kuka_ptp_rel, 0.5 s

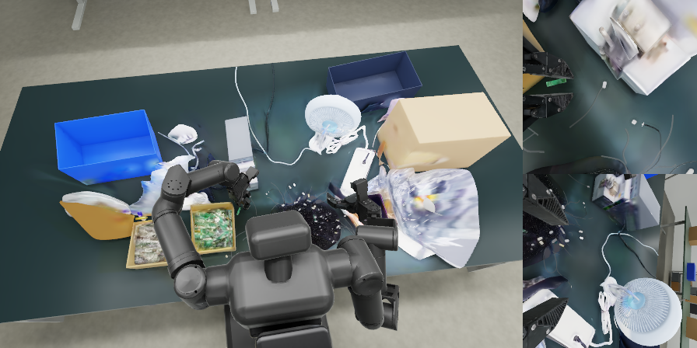R joints 26 -12 -30 -156 -3 72 43, 369 -315 216, 77 25 -59, 30 -95 -2, 108. L joints 94 157 66 -79 126 57 34, 409 101 26, 0 -1 -100, -61 -79 0, 27. Camera -107 40 1351, 45 -3 -89, -11 -99 -2

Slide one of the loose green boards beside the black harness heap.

L: PTP_REL {A1 0.19, A2 -0.03, A3 -0.10, A4 0.07, A5 -0.39, A6 -0.14, A7 -0.31}
L: GRIP(27.0)
